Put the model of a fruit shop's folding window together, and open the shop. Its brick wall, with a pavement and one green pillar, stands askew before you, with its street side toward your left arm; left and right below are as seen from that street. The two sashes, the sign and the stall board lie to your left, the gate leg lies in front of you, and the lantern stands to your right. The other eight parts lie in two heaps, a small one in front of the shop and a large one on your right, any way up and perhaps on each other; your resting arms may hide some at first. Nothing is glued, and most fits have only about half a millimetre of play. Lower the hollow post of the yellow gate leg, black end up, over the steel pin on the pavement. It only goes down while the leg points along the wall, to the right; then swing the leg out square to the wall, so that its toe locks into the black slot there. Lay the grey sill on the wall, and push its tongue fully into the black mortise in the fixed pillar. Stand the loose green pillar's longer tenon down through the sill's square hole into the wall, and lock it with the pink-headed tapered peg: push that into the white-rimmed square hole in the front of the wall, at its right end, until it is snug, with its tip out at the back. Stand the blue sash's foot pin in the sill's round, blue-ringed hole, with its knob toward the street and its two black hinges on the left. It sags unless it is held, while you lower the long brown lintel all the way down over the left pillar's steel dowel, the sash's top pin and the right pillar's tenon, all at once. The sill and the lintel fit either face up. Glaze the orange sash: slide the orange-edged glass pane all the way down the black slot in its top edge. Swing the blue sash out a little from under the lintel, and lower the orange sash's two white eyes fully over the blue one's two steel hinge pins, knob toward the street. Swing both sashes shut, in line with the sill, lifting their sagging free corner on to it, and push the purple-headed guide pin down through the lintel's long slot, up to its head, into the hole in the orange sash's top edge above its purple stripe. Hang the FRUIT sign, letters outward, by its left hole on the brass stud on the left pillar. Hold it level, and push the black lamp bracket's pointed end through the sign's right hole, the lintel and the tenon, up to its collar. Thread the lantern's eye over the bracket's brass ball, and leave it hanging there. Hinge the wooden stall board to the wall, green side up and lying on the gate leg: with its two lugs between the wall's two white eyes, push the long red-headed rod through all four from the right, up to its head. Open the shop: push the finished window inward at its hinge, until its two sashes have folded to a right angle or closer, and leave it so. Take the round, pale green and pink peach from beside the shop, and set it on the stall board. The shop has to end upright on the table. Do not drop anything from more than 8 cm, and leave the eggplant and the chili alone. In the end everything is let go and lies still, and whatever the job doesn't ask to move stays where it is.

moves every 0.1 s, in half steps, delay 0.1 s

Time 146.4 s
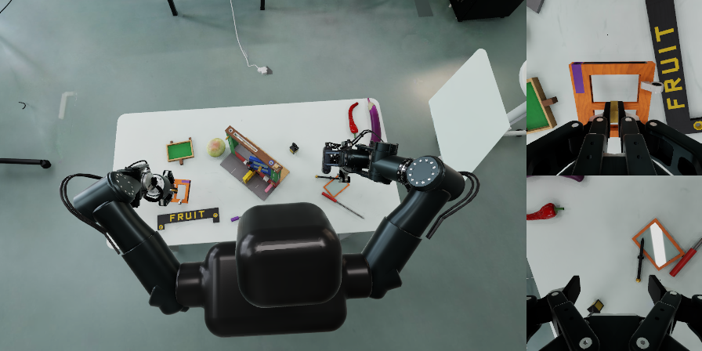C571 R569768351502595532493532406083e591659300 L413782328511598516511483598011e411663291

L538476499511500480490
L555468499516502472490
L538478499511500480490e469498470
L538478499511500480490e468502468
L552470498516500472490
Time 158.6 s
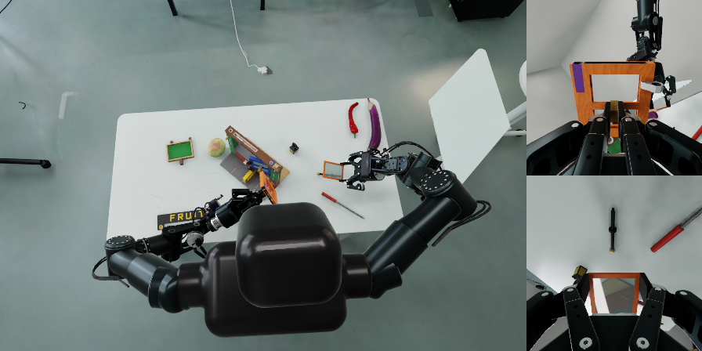C571 R571776344443580521482513402062e606674295 L499739315585476547449438560011e397722263

R499500498443578521490
R498500501444578523490
R498500501445578520490
R500500500445578520490
R498500501446578522490e519518485
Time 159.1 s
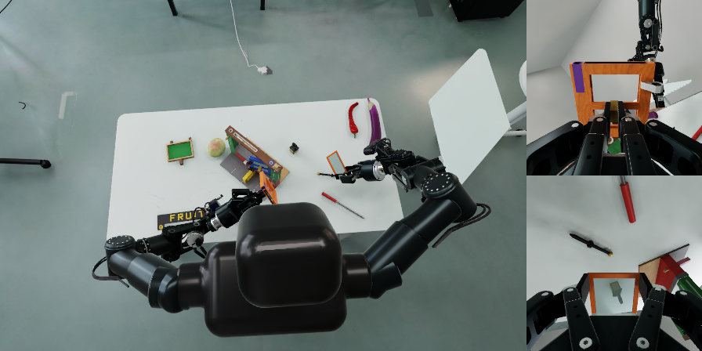C571 R571777343443580521424460448062e608676294 L499739315585476547449438560011e397722263

R502502499445578520490e521520481
R484478500469560518490
R465456499493540516490
R450440497495534512490
R448436493490534506490
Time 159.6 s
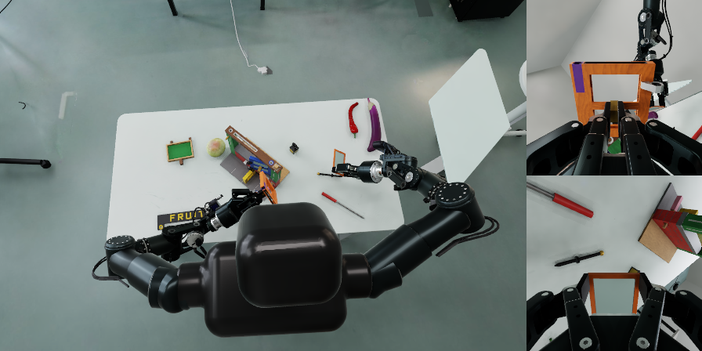C571 R567772343444578528421440509062e613675288 L499739315585476547449438560011e397722263

R438428489484530505490
R435428484477526504490
R432426474473518506490
R429426469471512510490
R427426461471506514490
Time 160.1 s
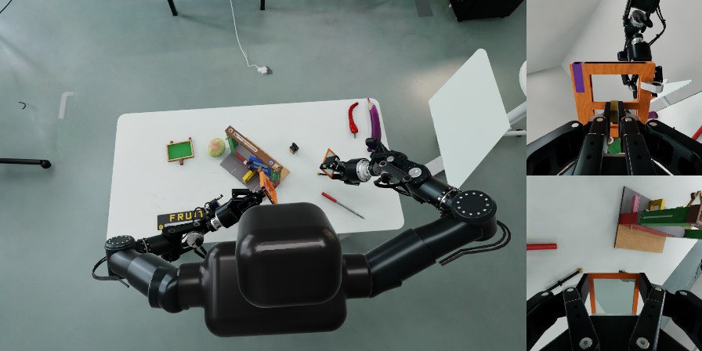C571 R552755337448582524429443542062e614666281 L499739315585476547449438560011e397722263

R426426452472502516490
R427430445474500519490
R427432441477498525490
R428436435478494526490
R430438432481492527490
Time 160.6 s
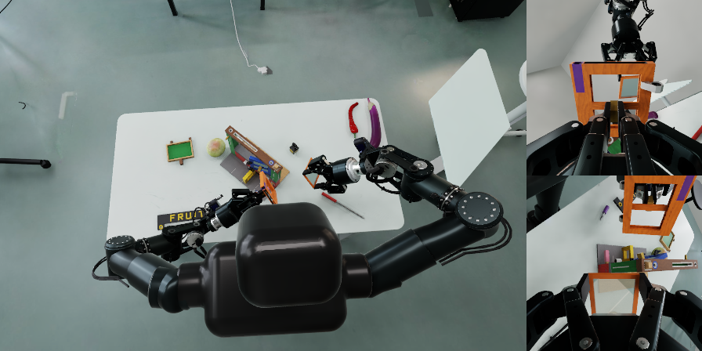C571 R533738322434575504441444558062e612661280 L499739315585476547449438560011e397722263

R443448441487494521490
R455458450489494518490
R457462453491494517490e493484500
R471476470495496512490e489482502
R473476469494492510490
